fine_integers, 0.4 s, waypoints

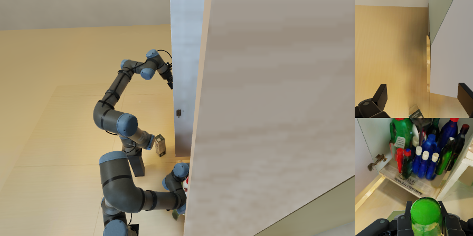R 539 10 591, 63 30 -72, 51 -86 8, 32. L 377 548 864, 48 -2 -87, 2 -100 4, 87. Camera 293 -528 1739, 6 66 -75, 100 -9 0
53905,1014,59147,-26876,-7832,-11219,3236,37722,54759,86378,30111,457,7779,8731

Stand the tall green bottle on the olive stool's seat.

53299,-538,50560,-24573,-9518,-10968,25,37722,54759,86383,30112,457,7780,8735
